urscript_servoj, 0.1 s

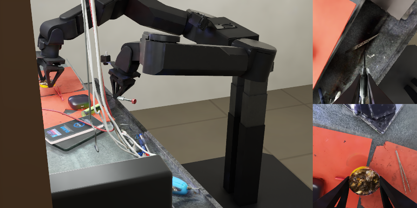R joints -109 12 113 -61 -115 -25 74, 719 -75 67, 18 -1 -98, 33 -94 7, 51. L joints 104 -18 -102 119 101 47 -60, 497 -14 14, 30 -18 -94, -78 -61 -14, 12. Torso joints 220. Base. Camera 846 1441 649, -29 -86 -41, -95 32 0
servoj([-1.8966, 0.2008, 1.9760, -1.0625, -2.0013, -0.4404, 1.2961]) # right
rq_move(126) # right
servoj([1.8164, -0.3099, -1.7819, 2.0702, 1.7557, 0.8157, -1.0503]) # left
rq_move(223) # left
set_torso([0.220])
set_base([0.000, 0.000, 0.0000])

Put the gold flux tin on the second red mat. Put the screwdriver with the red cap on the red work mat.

servoj([-1.8966, 0.1994, 1.9760, -1.0611, -2.0046, -0.4402, 1.2961]) # right
rq_move(233) # right
servoj([1.8427, -0.3154, -1.7609, 2.0726, 1.7723, 0.8158, -1.0711]) # left
rq_move(255) # left
set_base([0.000, 0.000, -0.0005])
